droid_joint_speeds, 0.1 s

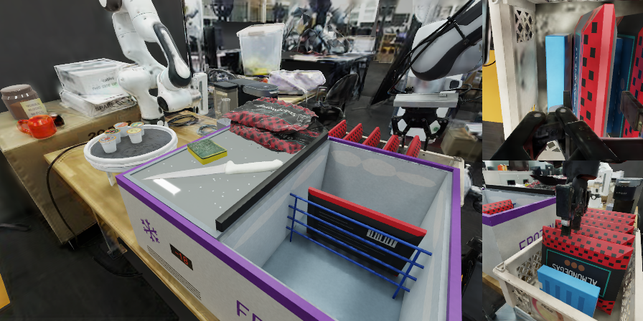R joints 14 7 -39 -131 0 129 51, 437 -215 213, -16 -1 -99, 96 21 -16, 54. Camera 258 629 553, 68 -53 -50, -62 -78 -1

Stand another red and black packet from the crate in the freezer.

[-0.04, 0.15, 0.02, 0.00, 0.12, 0.12, -0.11, 0.39]
